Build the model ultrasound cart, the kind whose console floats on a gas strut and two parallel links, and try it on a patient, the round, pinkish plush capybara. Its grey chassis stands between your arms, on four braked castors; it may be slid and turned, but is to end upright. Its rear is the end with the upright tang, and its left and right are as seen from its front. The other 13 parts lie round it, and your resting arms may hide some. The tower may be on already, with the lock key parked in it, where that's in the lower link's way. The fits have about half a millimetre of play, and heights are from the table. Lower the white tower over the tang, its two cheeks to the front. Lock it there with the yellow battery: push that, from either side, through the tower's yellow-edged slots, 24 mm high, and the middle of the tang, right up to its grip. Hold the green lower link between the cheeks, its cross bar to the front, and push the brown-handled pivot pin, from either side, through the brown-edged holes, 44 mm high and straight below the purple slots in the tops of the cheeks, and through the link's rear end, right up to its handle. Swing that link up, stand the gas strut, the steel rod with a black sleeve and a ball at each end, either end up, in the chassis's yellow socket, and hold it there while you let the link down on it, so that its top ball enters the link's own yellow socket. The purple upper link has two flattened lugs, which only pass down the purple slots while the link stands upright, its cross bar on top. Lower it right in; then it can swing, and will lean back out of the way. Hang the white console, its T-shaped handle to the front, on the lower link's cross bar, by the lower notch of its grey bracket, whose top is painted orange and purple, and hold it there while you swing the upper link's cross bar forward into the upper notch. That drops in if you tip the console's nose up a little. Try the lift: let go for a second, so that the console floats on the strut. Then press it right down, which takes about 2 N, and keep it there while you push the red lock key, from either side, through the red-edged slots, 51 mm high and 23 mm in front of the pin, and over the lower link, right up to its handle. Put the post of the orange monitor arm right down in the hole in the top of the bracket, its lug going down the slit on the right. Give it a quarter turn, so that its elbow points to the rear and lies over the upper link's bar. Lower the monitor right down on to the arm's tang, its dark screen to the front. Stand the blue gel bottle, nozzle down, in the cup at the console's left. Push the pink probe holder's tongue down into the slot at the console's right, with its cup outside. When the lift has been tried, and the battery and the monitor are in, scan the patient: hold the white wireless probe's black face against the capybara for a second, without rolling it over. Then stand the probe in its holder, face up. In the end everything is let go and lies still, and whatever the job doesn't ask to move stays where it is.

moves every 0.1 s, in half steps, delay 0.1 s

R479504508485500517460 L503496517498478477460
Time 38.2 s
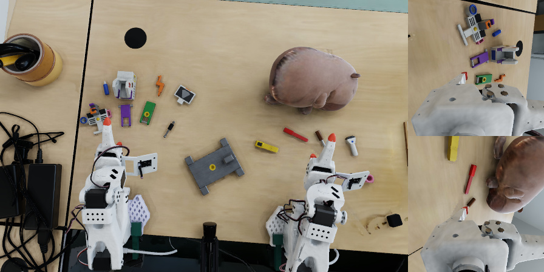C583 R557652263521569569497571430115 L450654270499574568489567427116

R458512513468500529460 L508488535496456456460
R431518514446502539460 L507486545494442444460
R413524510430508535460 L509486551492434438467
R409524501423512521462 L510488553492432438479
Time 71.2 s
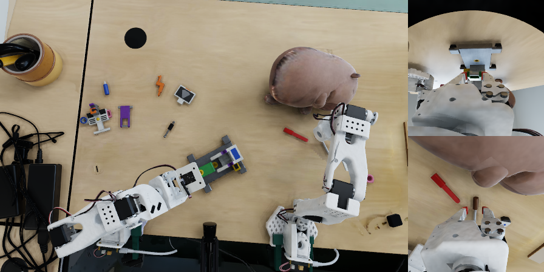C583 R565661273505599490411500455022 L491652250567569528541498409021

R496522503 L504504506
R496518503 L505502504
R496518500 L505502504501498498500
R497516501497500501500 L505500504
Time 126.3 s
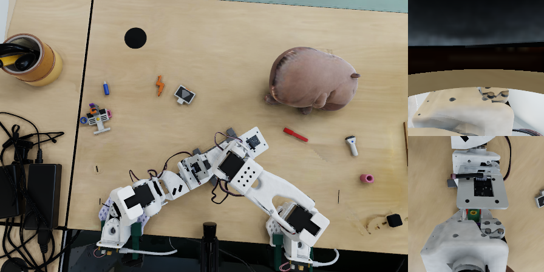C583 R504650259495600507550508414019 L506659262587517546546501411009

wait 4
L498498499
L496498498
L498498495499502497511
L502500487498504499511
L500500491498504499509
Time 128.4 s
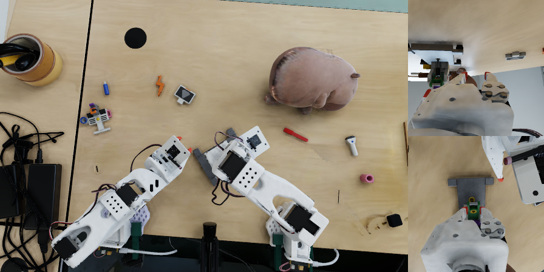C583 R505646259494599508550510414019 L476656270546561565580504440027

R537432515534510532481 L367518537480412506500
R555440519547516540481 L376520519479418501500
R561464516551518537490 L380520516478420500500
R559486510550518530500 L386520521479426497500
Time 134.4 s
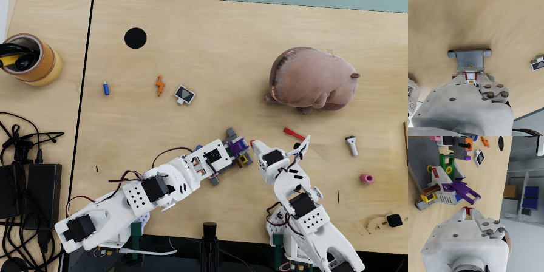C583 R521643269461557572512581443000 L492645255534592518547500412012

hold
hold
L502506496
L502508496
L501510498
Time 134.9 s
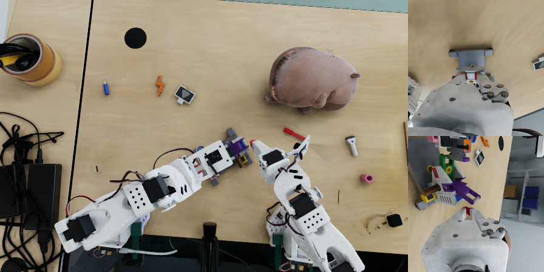C583 R521643269461557572512581443000 L493646255535592518547500412012

L500508500501500498490
L498510499502500496490
L498514499503502495490
L496512498
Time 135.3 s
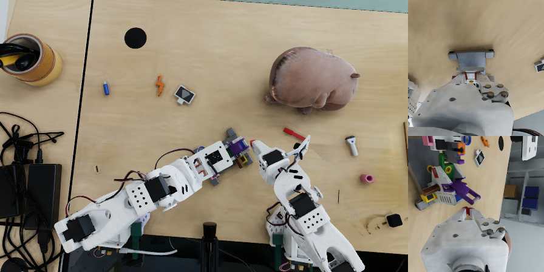C583 R521643269461557572512581443000 L493648255538591520547500412012

L493512497501502498490
L489512495
L488512492500502500490
L491508496
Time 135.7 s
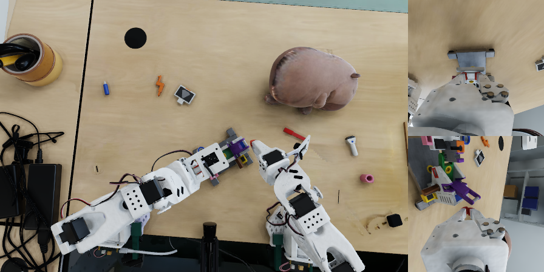C583 R521643269461557572512581443000 L493649255542588522547499412012

L491510496497502505490
L493508497497502507490
L493508497497500507490
L494506495
L493506497
L493506497
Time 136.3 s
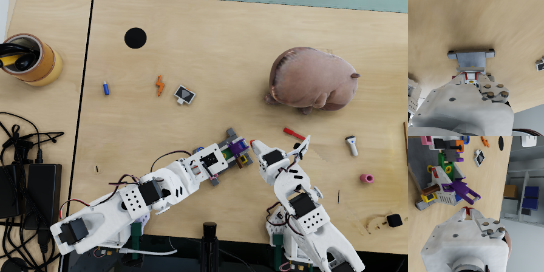C583 R521643269461557572512581443000 L493649255542588522547499412012

L495504497
L496504498
hold
hold
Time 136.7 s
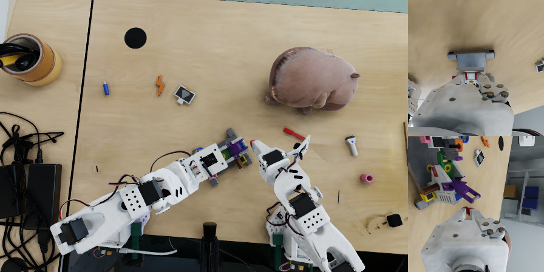C583 R521643269461557572512581443000 L493649255541589521547499412012

R490500493499494502500
R481500489497488501500
R477500487497486501500
R477500487499486502500
R478502485497486501500
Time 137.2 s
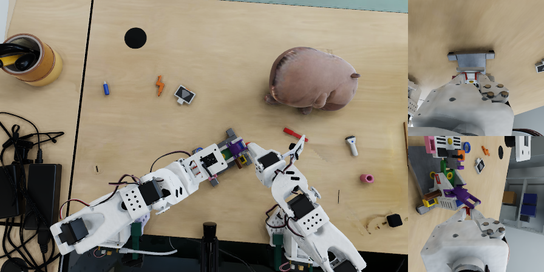C583 R517643267455557569516581444000 L492649254541589521547499412012

R478502485497486501500
R477502487497486501500
R477502487497486501500
R502496490494498495500
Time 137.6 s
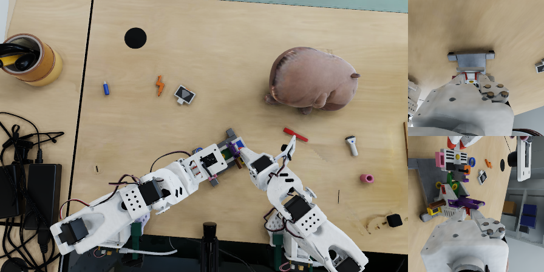C583 R513643264448557564521581445000 L492650254541589521547499412012

R526494492489508490500
R531492495489512490500
R523492498492510494500
R519496498492510494500
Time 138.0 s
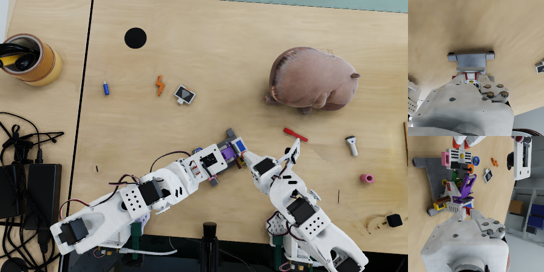C583 R516641263454564562524575439000 L492650254541589521547499412012

R519496498494510495500
R519496498494510495500
R519498498492508494500
R519498498492508494500
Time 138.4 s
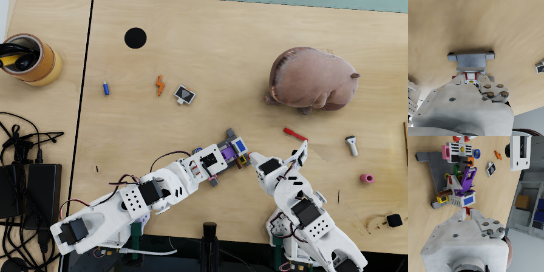C583 R520640262460568561524572435000 L492650254541589521547499412012

R517498497492508494500
R512498497495506497500
R507500499
R504504500
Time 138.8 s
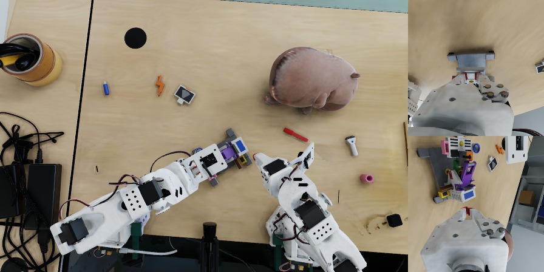C583 R521639262462570561523570433000 L492650254541589521547499412012

R503504499
R503504499
R504504500
R504502500
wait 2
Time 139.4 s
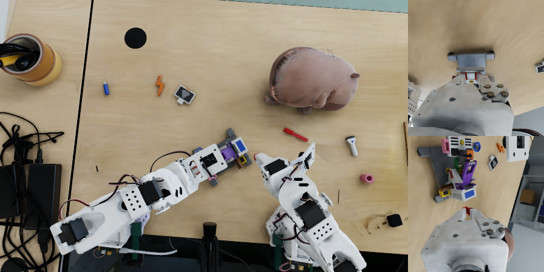C583 R522640262463571560523570432000 L492650254541589521547499412012

hold
R518518513483520494526 L505504504509500486490
R535536523466538488526 L506508510515500474490
R556554531445558485520 L506510510519500465490
R572564534433572483505 L506506510522500458490
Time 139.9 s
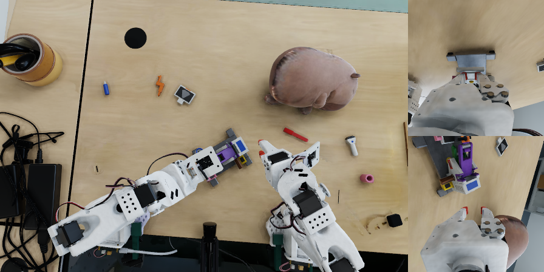C583 R529646266483585549507551414024 L492652255553581527546500411012

R577566530432576485500 L506502507515500474490
R576562523434572489500 L505496504506500492490
R562550514448558493500 L505492504504500495490
R549540508460548496500 L506492507505498494490
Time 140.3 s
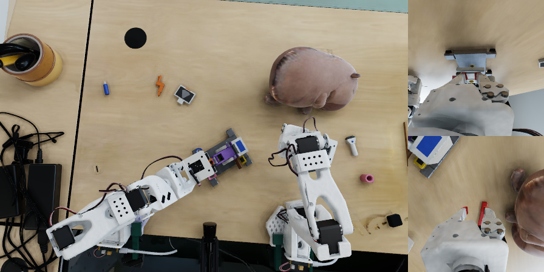C583 R544659271507600507464509407025 L492653255560574531546500411012

R525520503479526499500 L506492507504498495490
R505504503494506499500 L506492507504500495490
L505492504504500495490
L505494503
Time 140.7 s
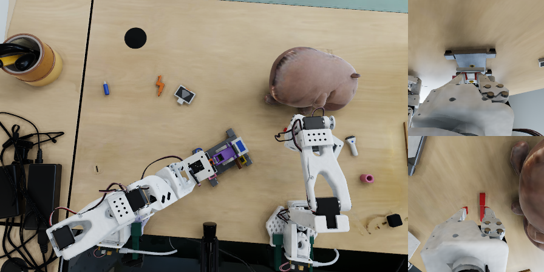C583 R547661271508600497454501411025 L493653255560574531546500411012

L503494504
L503494504
L502496501
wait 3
R497512516 L504498497496500503514
R493524532504498500500 L506498492493502506513
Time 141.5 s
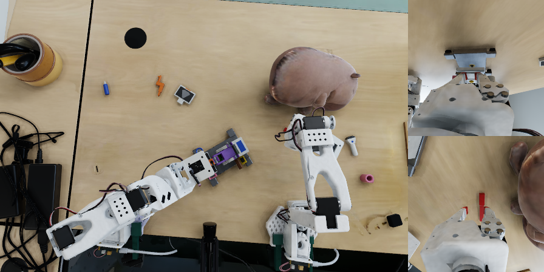C583 R547661272508600497453501412025 L493653255560573531546500411013

R494532522502500501500 L505500494491500509511
R498530508500500500500 L503498493492502507500
R503518504 L501498494496500505500
R506506507 L501498494
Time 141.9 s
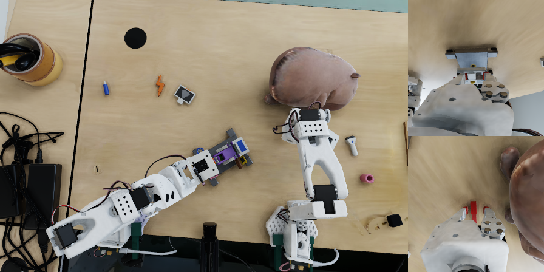C583 R548666276508600497452501413025 L494652255557577529545500411024

R506502507 L496478494
R504502506 L491456491498500499500
R503504504500498500481 L493464497478470485500
R501504503500500500481 L493482501458440476500
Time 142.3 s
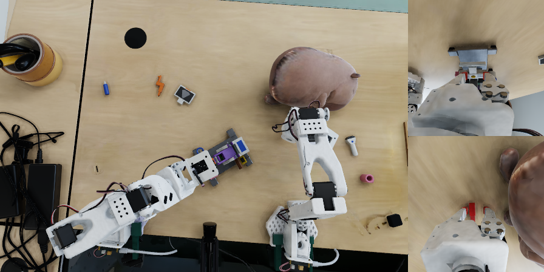C583 R548666276508600497452501412018 L493648254557577528553492415024

R502504501498500499488 L494500499448432475477
R502502501 L496504500447428472477
L496506500450432474487
L496506500454438476500
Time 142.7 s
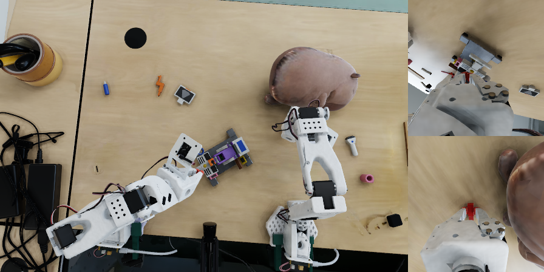C583 R548667277508600497452501412009 L492648253558577529580455460000

L496512500471462486500
L494520499488484497500
L494514499496494500500
L496506500
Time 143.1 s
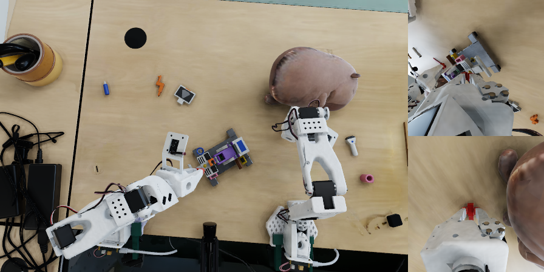C583 R548667277508600497452501412009 L492650253558576529582446479000

L497502501
L496504500
L496504500
L496502500
L496502500
hold
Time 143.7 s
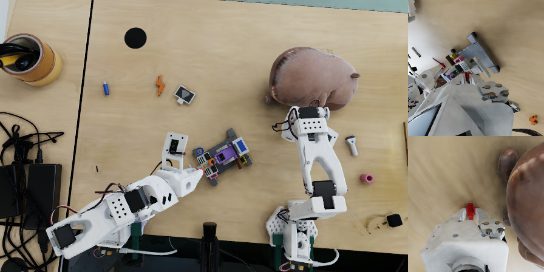C583 R548667277508600497452501412009 L492650253558576530581446479000

hold
hold
hold
hold
hold
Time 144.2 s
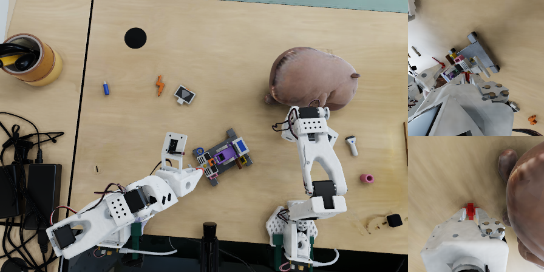C583 R548667277508600497452501412009 L492650253558576530581446480000

R485472484500480500500 L498508504500498500500
R468444469499460502500 L496514505
R447438448503424504500 L497516501
R432454428503394504500 L498516499
R436468425503386504500 L498518499
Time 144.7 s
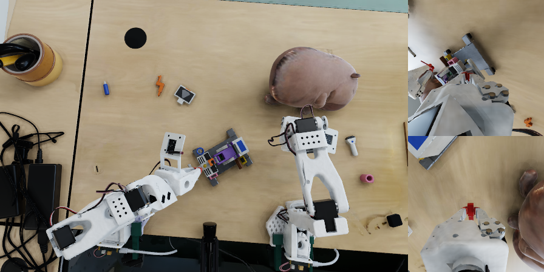C583 R540657267507600499500499400009 L491653253558576531582445481000

R441474434503386504500 L496524498
R450480443503392504500 L495526497
R455482450505396504500 L491530496497500505500
R461486446503394504500 L490536493496500509500
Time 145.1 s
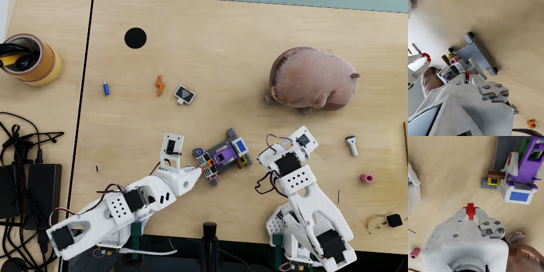C583 R529653255503600504572500431009 L492654254562571533578441479000

R466486442503388504500 L490544489494502513500
R461490446506386507500 L490538489493502514500
R456494453507386508500 L487530490493502514500
R455504459506394507500 L490522493495502511500
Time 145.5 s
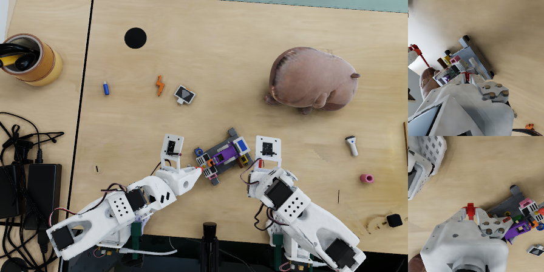C583 R521652244498600505600502507009 L492656254562572533579442479000

R455510465506404507500 L493518492496502509500
R471506486505448504500 L493518492496502509500
R486502507503490504500 L493518492496502509500
R491500514 L494514495497502507500
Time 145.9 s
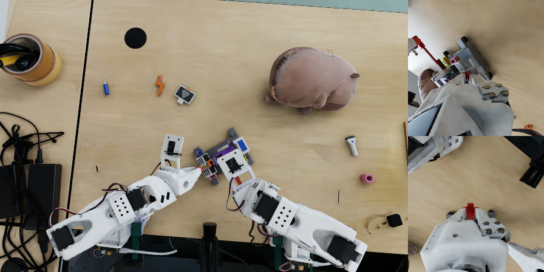C583 R516654240494600505589503546009 L492657253561572532579442480000

R492500512 L493512497497500507500
R494498508 L496506498
R495496502
R495496502502498505500
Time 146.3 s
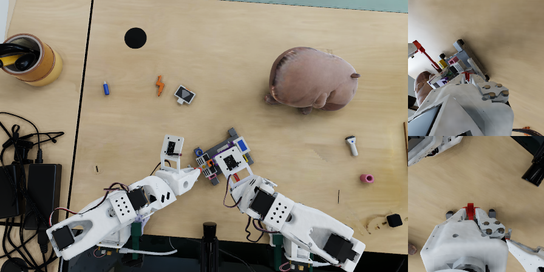C583 R516655241495600505589503546009 L491658253559574532580444480000

R496496503502498505500
R496496503
R495496502
R496496500
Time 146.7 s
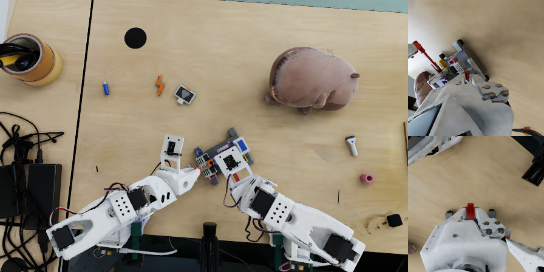C583 R515654241494600505588503547009 L491659253559574531580444480000

hold
hold
R499500506502502501500
R498500510
R497500512500504500500
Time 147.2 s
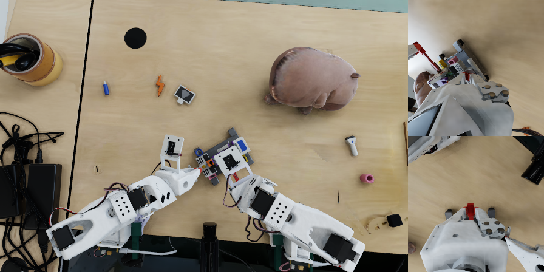C583 R515654242492599506589504546009 L491659253559574531580444480000

R496500514
R496502514
R494502513
R494500513502502501500
